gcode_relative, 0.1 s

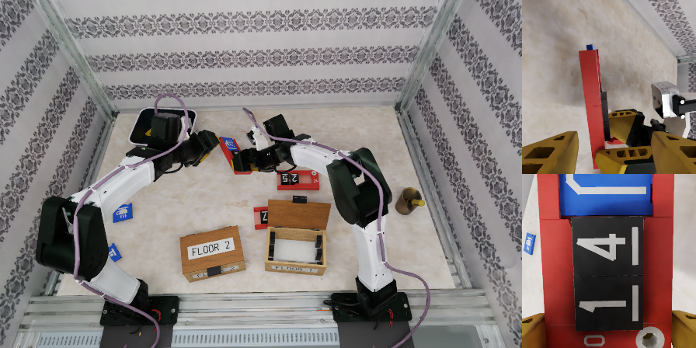R 401 33 91, 12 77 -63, 43 -61 -66, 70. L 413 120 179, 59 -55 -59, 13 -66 74, 44. Camera -167 -41 893, 56 2 -83, -1 -100 -3

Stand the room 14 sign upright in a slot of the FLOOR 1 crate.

T1 G91 G1 X0.0 Y0.0 Z0.0 A0.0 B0.0 C0.0 S59.0
T2 G91 G1 X1.2 Y-1.5 Z-1.9 A0.0 B0.0 C0.0 S44.4
